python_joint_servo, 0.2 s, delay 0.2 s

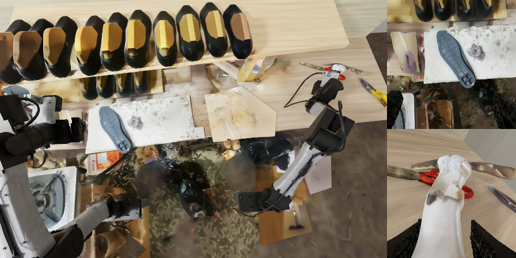R joints -35 148 97 29 10 -22, 527 -724 24, 64 -68 -36, -54 -73 42, 48. L joints 13 76 99 -84 7 11, 273 353 316, 49 0 -87, -1 -100 -1, 94. Camera 67 -20 878, 30 -2 -96, -6 -100 0
right.servo_j([-0.618, 2.581, 1.697, 0.508, 0.180, -0.390])
right.gripper.move(0.048)
left.servo_j([0.220, 1.325, 1.734, -1.469, 0.113, 0.197])
left.gripper.move(0.094)

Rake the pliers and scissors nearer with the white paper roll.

right.servo_j([-0.615, 2.577, 1.764, 0.407, 0.122, -0.347])
right.gripper.move(0.005)
